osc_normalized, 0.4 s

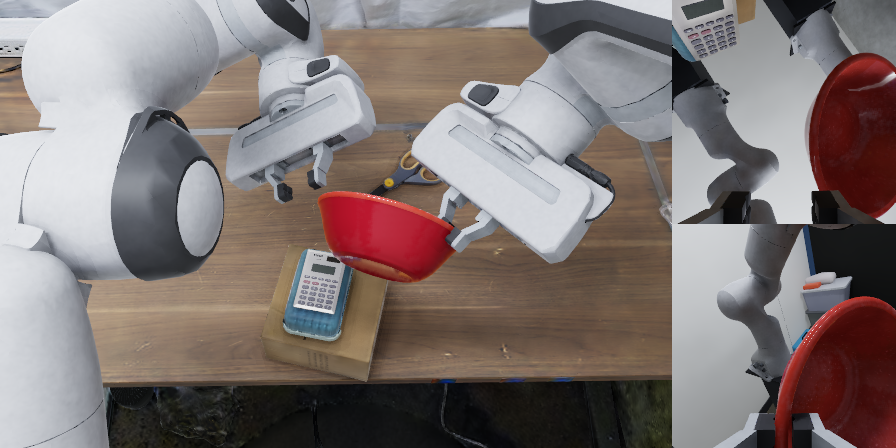R 341 -81 345, -58 66 -48, 81 52 -26, 9. L 443 74 287, -100 -6 -6, 2 -84 55, 34. Camera 25 43 876, 53 -1 -85, -3 -100 0

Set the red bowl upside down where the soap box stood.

[0.036, -0.098, -0.080, 0.051, 0.198, -0.204, 1.00, 0.000, 0.316, 0.066, 0.000, 0.000, 0.000, 0.10]
